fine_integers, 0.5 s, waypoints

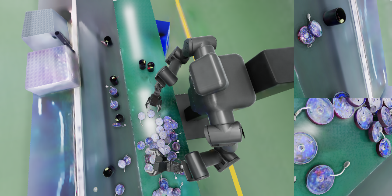R 274 0 59, 26 56 -79, 91 -42 0, 77. L 358 331 172, 80 -21 -57, -26 -96 -2, 107. Camera 339 204 1071, -3 -28 -96, -99 12 0
27367,-26,5887,-22618,-14369,-7772,7651,35775,33101,17238,26629,-3696,14021,10660

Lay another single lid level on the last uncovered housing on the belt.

28617,2777,1883,-22630,-14380,-7742,7664,35775,33101,17238,26629,-3696,14021,10660
